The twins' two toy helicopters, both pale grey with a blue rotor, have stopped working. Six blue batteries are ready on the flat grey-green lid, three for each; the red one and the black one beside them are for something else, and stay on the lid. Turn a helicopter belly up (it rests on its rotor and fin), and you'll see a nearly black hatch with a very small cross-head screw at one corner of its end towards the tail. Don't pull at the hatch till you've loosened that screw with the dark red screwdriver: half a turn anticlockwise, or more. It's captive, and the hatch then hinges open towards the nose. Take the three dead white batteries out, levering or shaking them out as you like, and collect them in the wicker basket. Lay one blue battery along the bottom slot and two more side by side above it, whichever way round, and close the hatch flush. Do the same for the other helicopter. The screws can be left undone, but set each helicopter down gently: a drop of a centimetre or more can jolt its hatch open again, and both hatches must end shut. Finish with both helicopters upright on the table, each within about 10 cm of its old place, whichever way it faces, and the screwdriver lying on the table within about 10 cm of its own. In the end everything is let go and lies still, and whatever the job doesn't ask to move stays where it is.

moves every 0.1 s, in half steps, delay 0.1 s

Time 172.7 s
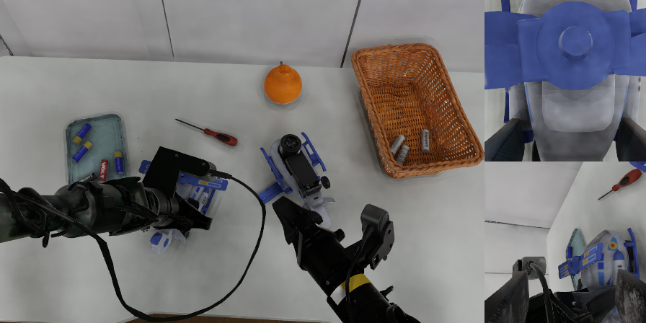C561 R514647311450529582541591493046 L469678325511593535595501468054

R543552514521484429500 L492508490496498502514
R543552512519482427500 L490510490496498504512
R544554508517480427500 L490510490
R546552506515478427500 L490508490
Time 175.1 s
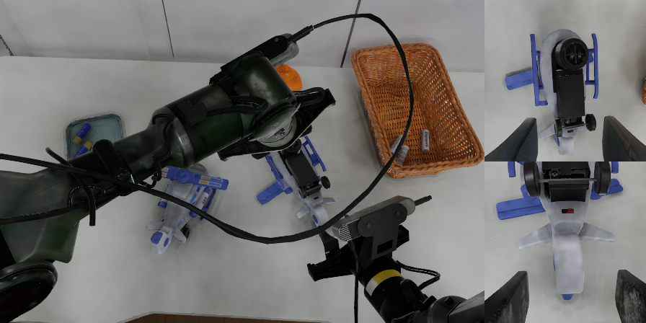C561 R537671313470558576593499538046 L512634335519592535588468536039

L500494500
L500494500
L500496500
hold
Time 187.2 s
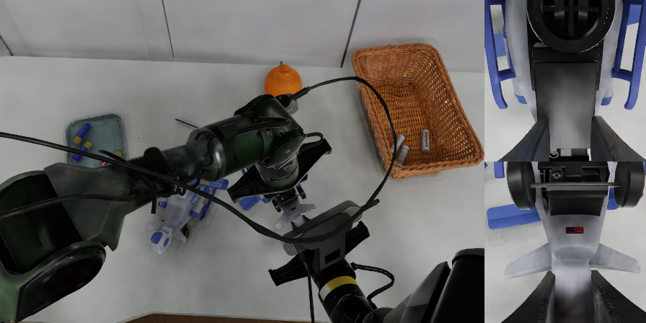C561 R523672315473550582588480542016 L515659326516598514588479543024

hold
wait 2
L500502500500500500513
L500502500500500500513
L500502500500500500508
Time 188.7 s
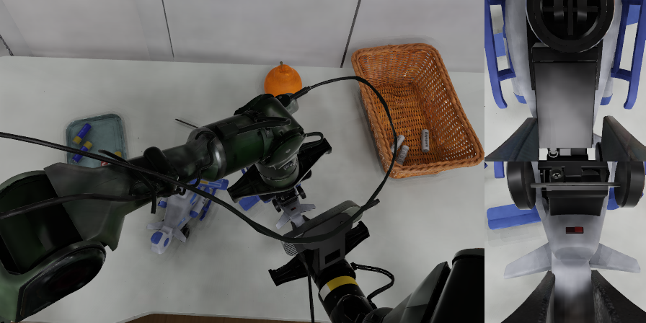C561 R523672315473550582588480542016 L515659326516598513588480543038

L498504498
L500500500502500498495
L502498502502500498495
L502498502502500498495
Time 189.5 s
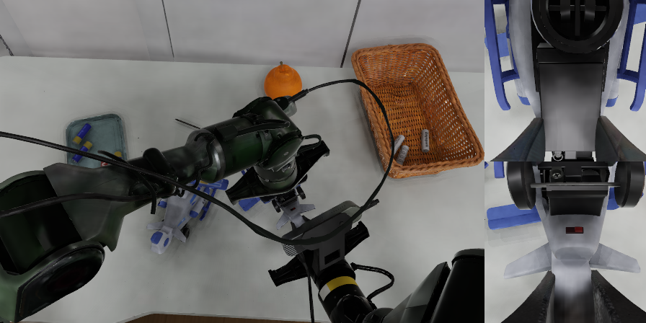C561 R523672315472550582588479542016 L514660326516598513588480543030

L500500500500500500495
L500498500500500500508
hold
hold
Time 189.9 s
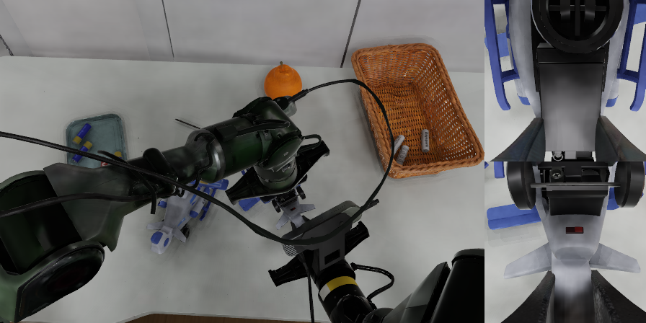C561 R523672315472550582588479542016 L514660326516598513588480543030

hold
L498492500
L496484500
L494476500
L492468500
L490462504
R502504500 L488458509
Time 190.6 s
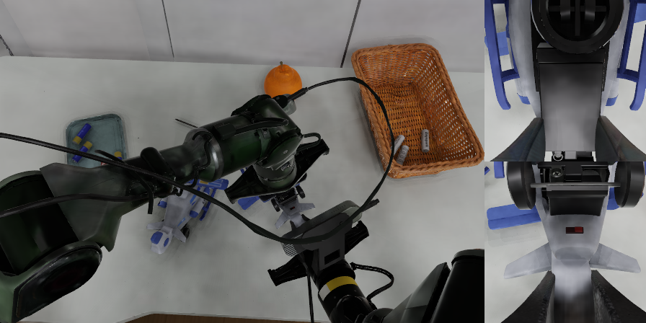C561 R522671315472548583588479542016 L514658326516598513588480543030

R504508498 L487458513
R506512498 L485456515
R508514496494502496490 L487462513
R510516496494502494490 L491466512
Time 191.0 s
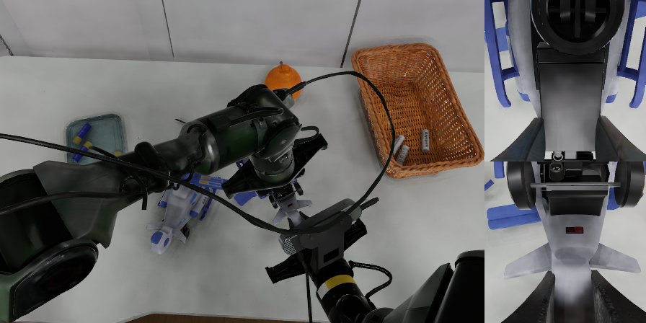C561 R521670316470546584589481542016 L513656326515598511588481544030

R512516493494502494490 L493468512
R510516494494502494490 L493470512
R510516496494502494490 L493470512
R508514496496502496490 L493470512
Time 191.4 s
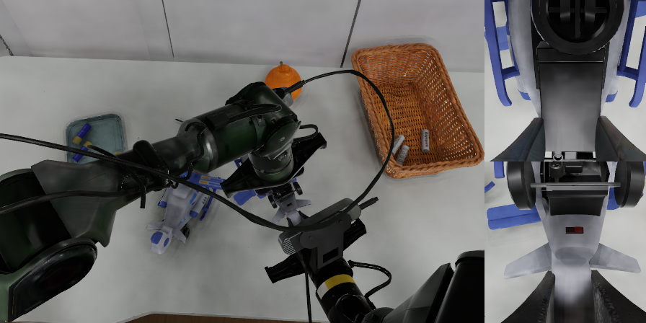C561 R521670316471547583588480542016 L512655326515598511588482544030

R508512496 L495472512
R504504500 L496482510
R498496502 L500496504
R485474513510498506490 L504516494
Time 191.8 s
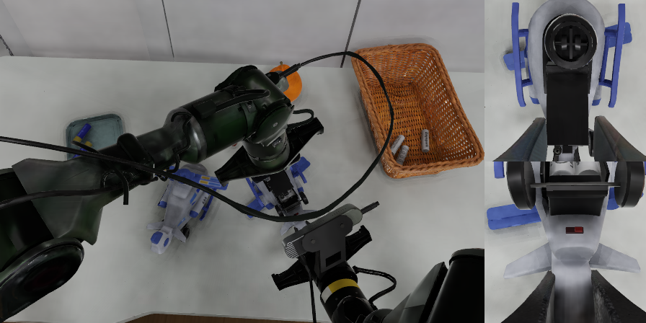C561 R525676313475555580588479542016 L510649330517597515587478544028

R481468515512496507490 L506520490
R483470513512496507490 L506520490
R484474511510496508490 L506518492
R488480509508498506490 L504512494
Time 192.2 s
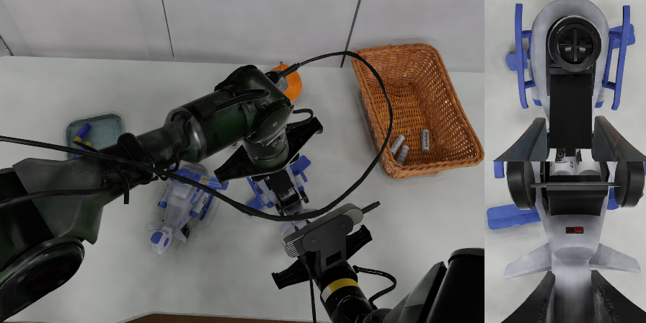C561 R524674314475552582588478541016 L511650329516598514588480544028

R490488504 L502508496
R494494502
hold
hold
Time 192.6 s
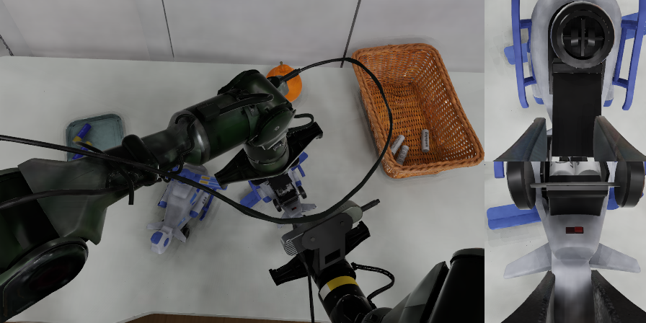C561 R523672315473550582589479541016 L510652328515598513588481544028

L504498502
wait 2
L488474493502500498514
L471450485504500496507
L480452461504500496505
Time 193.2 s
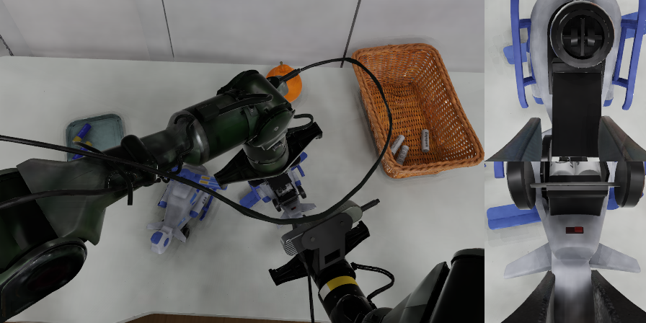C561 R523672315473550582588479542016 L509650328515598514588480544038

L495460440
L513496437
L522520445
L519540477500496502500
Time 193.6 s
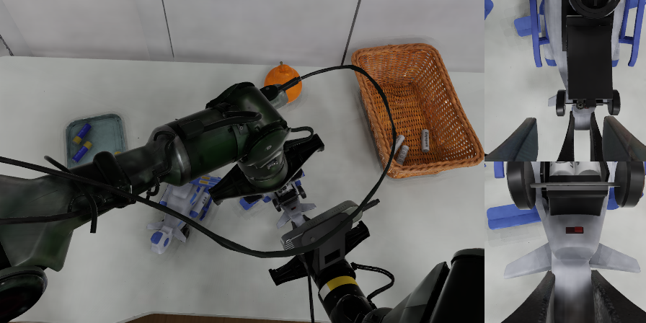C561 R523672315473550582588479542016 L511647318517598514588479542038

L512548499
L509552514500498504500
L505554514
L501536512
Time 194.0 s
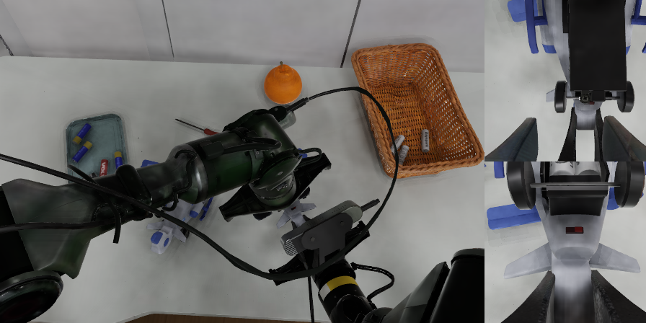C561 R523672315473550582588479542016 L513655317516598513588480543038

L496518510
L487496523
L476482537
L468470547
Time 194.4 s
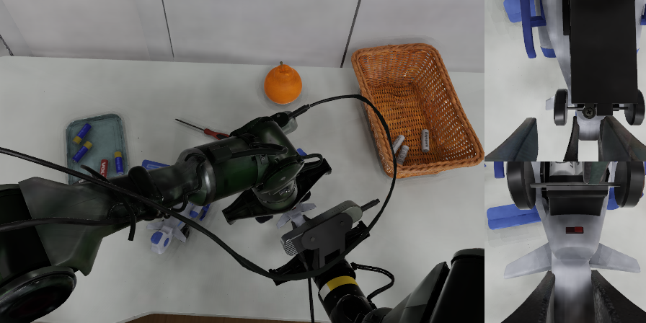C561 R523672315473550582589479542016 L513657318516598513588480543038

L462458552
R502502496 L455458566
R502502496 L447464580502494502500
L448478584504492504500
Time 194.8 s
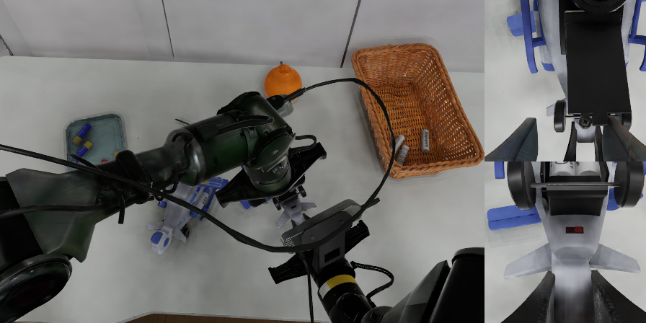C561 R523672316473550583589480541016 L510651325517598512588479542038

L455492568502496504500
L466502552
L472506543
L477502529
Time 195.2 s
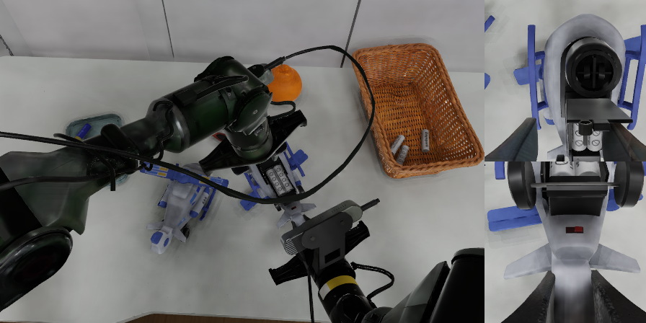C561 R523673315473550582589479541016 L505651335516598514588479542038

L483500517
L500486498
L515472483500496500500
L521464477502496498500
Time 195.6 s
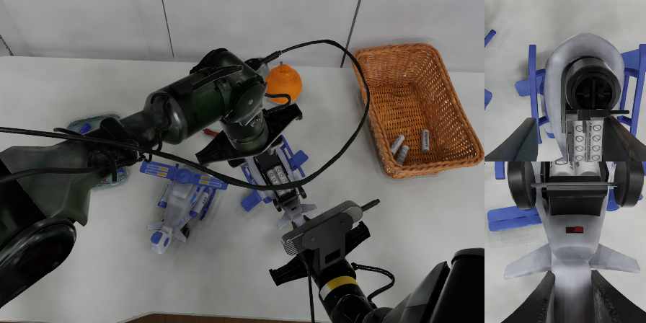C561 R523673315473550582589479542016 L505650336517598514588479542038

L523464471
L511470481
L502476492
L494482500
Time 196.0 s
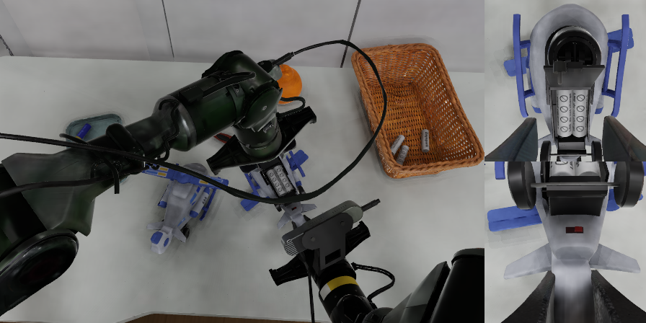C561 R523672315473550582589479541016 L509647332518597514588478543038

L492486502
L492488502
L492488502
L494488502
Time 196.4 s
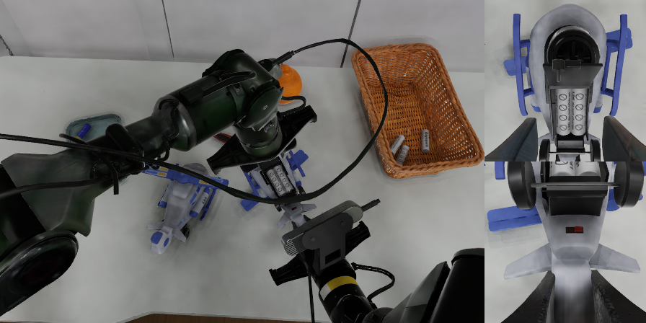C561 R523672315473550582589479541016 L508646332517597515588478543038

L496492500
L498496500
hold
hold
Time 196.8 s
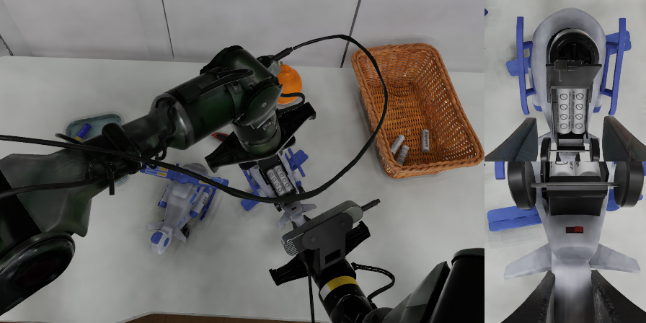C561 R523672315473550582589479541016 L508645332517597515587478544038

hold
L478482499500508498500
L456462498498514496500
L408472510496532498500
L373492524496544502500
L356526538496552508495
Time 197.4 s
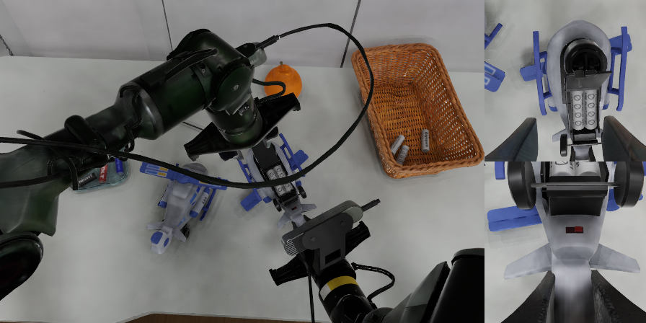C561 R523672315473550582589479541016 L496640335520597513592477533038

L356548546497554512495
R502474508 L364562552497554514495
R505448514502502500490 L368568554499552516500
R522432551510518506490 L370578554497550516500
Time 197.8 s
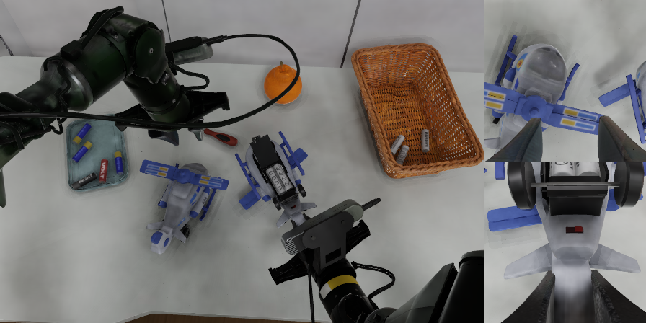C561 R522668316472548583588480542016 L471646343515599506599485506032

R540434584516536509490 L370586552495548516500
R554442600517550521490 L370588550495546514500
R560446597515554529490 L366590548495544514500
R560452585516550535490 L364588546497542514495
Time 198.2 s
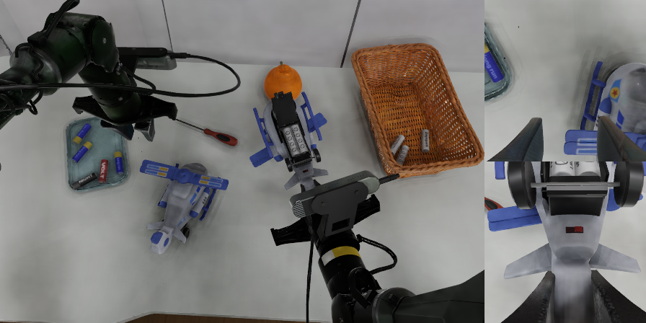C561 R528657330487538592597486520016 L449659351508600498598492482032

R557460576514548541490 L362588546497542514495
R555470566514546545490 L364582546501540512495
R553476558512544548490 L368578544502538510500
R550480552514540547490 L392564539504530508500
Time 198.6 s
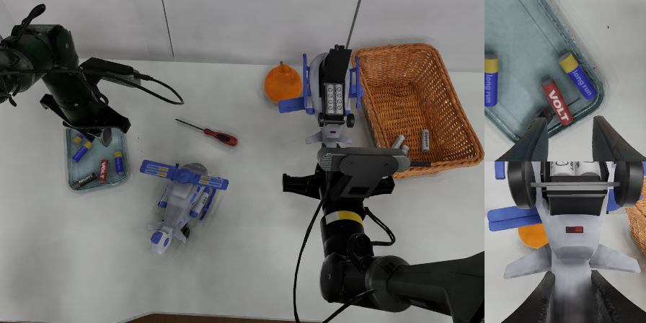C561 R536650342503528596599511493016 L427672357501600495593497462025

R548482548514538549490 L413550534506524506500
R546484544514536549490 L449530522506514504500
R544486540516536551490 L479518515504510502500
R542490536516534551490 L494510510
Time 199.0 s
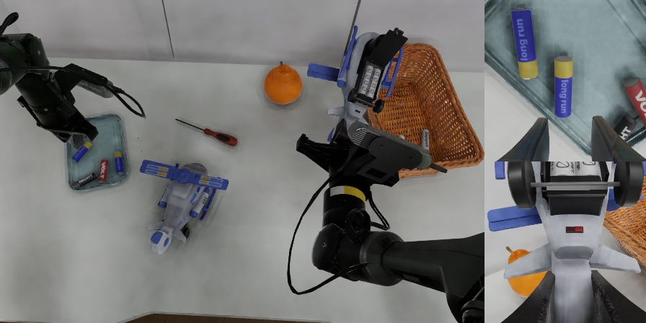C561 R542645349517522596588540475016 L416677360498600497589500454025

R542492534518532551490 L498510508
R539494532518530551490 L500510504
R537496530520528551490 L500510504
R535498528520528551490 L500508504
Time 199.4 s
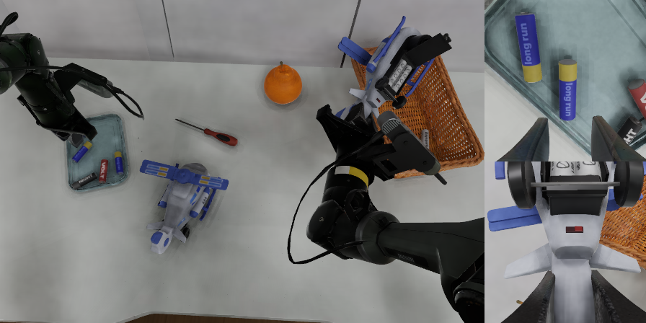C561 R548642354528518594566568467016 L416677361498600497588501453025

R533500529520526551490 L500506502
R531500527522526551490
R531500525522526551490
R529502525524524551490
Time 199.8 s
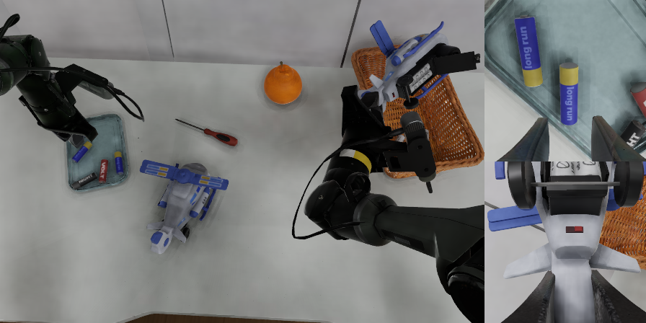C561 R553640359537516591536588470016 L416678361498600498588501452025

R527504525524522551490
R527506523526522549490
R525504523526522549490
R523504523526520549490
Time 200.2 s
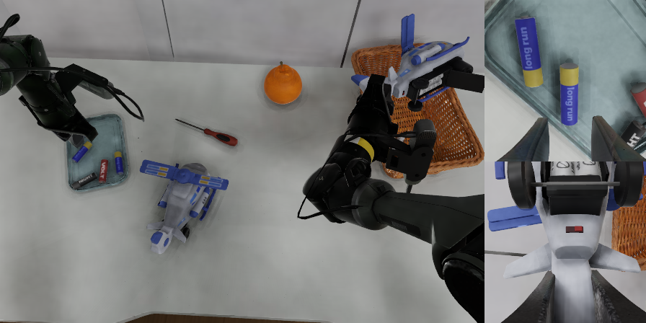C561 R557638362546514588504598483016 L416678361498600498588501452025

R523506523528520549490
R521506523528518549490
R519508523530516549490
R517506523530516549490
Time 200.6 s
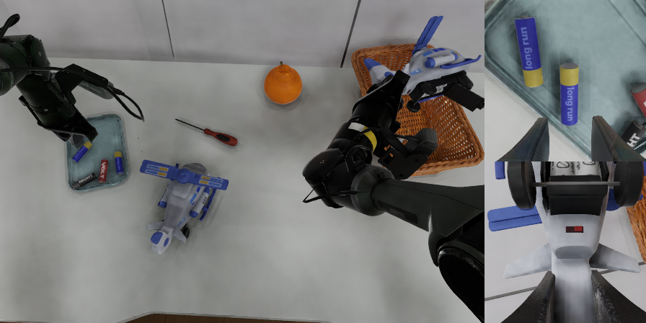C561 R561637365552513584473596502016 L416678361498600498588501452025

R517506523530516549490
R515506523532514549490
R515506523532512549490
R513506525534510549490
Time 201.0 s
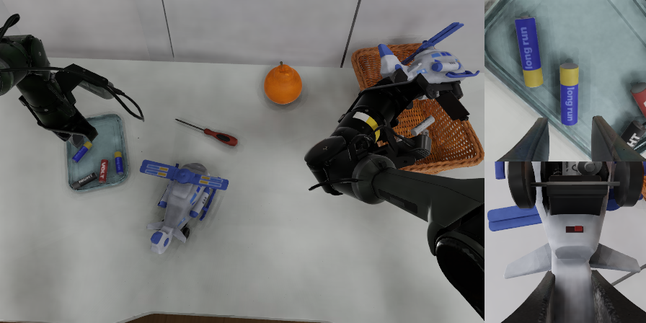C561 R564636367557512581448582524016 L416678361498600498588501452025

R509506526534510549490
R505506530534506549490
R501504530536502548490
R497504530530496541490
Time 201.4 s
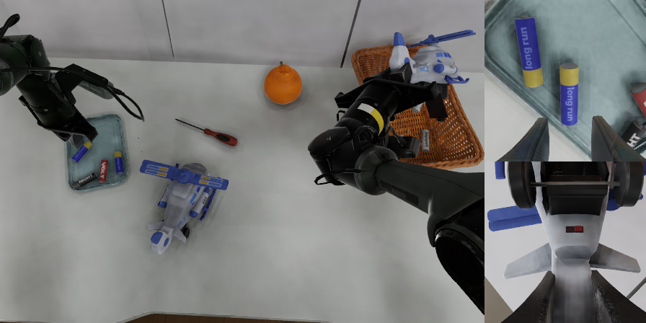C561 R567634369560511579431557544016 L416678361498600498588501452025

R491504530523488531490
R487508525513488517490
R487512519502488508490
R491516512496490502490
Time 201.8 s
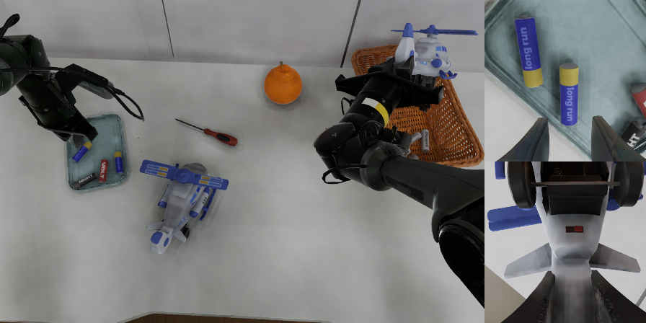C561 R567632372558508581424541550016 L416678361498600498588501452025

R490518510494492498490
R492518510494492498490
R492518510494492498490
R492516508494494498490
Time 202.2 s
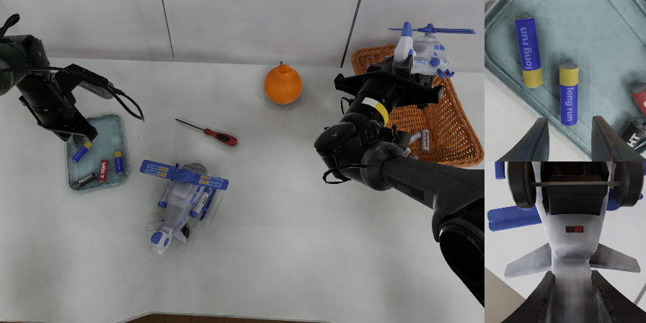C561 R566633373557509582423541549016 L416678361498600498588501452025

R496514504496496498490
R498510502
R500504500
hold
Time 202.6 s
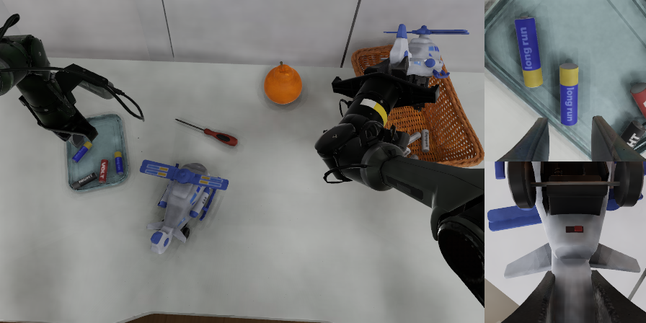C561 R566635373555510583422543546016 L416678361498600498588501452025

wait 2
R477494489493490484490
R455490480487480469490
R435484469482472453490
R420472461482466445490
